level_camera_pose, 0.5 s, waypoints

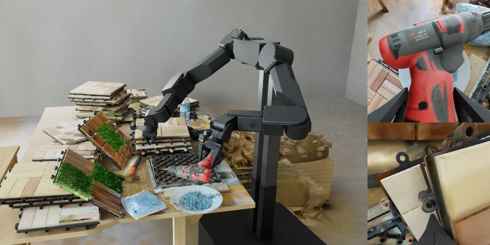R -178 789 1849, -11 95 28, 15 -26 95, 0. L 94 691 1407, -40 83 -39, -70 -1 71, 57. Camera 878, 0 34 94, 100 0 0
R455697712489595528515474595000 L523673602460583461430499571057

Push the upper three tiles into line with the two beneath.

R457701717490595531515471594000 L523673602460583461429499571016
